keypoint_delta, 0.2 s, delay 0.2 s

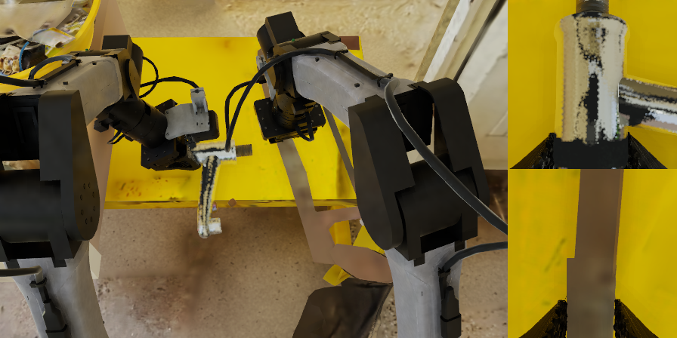R 43 689 454, -7 98 20, 96 1 27, 33. L -113 685 409, 51 86 4, 10 -1 -99, 42. Camera 709, -1 87 49, 100 1 0

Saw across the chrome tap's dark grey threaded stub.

R523441506483489504419497484 L501503500490504542499503459
